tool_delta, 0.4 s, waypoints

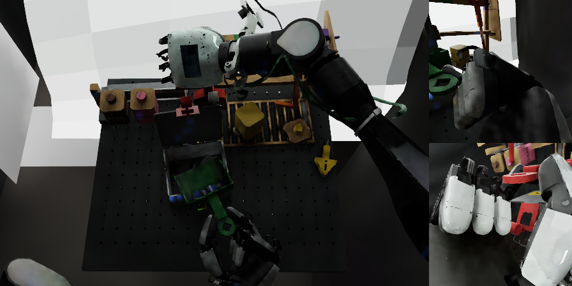R -31 629 453, -3 100 1, 100 3 1, 17, tips 52 100 73, 53 57 77, 28 80 14, 41 79 -2, 54 79 -14. L -3 737 202, -40 18 90, 91 -1 41, 18, tips 39 -95 72, 39 -51 74, 23 -73 15, 37 -72 0, 53 -72 -12. Camera 851, -2 90 43, 100 2 0

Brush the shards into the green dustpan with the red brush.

R498486508500500500483t500500500 L500500500500500500482t500500500i500500500
